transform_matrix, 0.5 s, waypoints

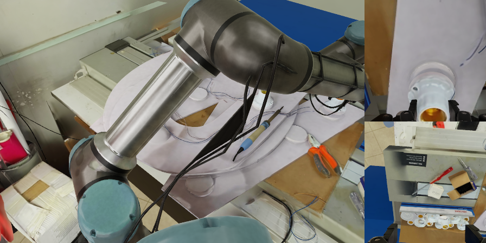R 376 -332 476, 50 -1 -87, -2 100 -3, 88. L 827 70 121, 34 -4 -94, 11 99 0, 44. Camera -121 -10 768, 55 46 -70, 64 -77 0
right matrix: -0.865 -0.022 0.501 0.376 -0.033 0.999 -0.014 -0.332 -0.500 -0.028 -0.865 0.476; gripper: 0.088
left matrix: -0.934 0.109 0.341 0.827 0.103 0.994 -0.035 0.070 -0.342 0.002 -0.940 0.121; gripper: 0.044

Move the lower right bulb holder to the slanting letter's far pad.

left matrix: -0.934 0.109 0.340 0.827 0.103 0.994 -0.034 0.072 -0.342 0.004 -0.940 0.111; gripper: 0.025
